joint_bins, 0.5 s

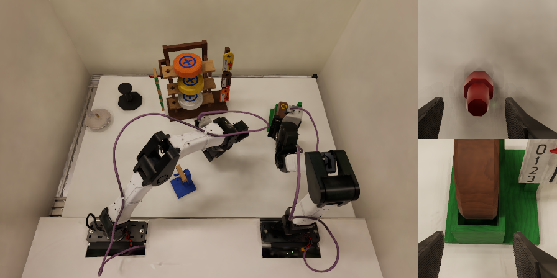R joints 5 92 28 46 17 6, 407 -317 96, 93 -22 -30, -23 -97 -1, 50. L joints -55 136 113 -70 -31 -95, 308 -29 44, 40 33 -86, 64 -77 0, 46. Camera -166 -8 964, 50 -1 -86, 0 -100 1

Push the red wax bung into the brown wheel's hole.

128 128 128 128 128 128 156 128 128 127 129 128 128 142
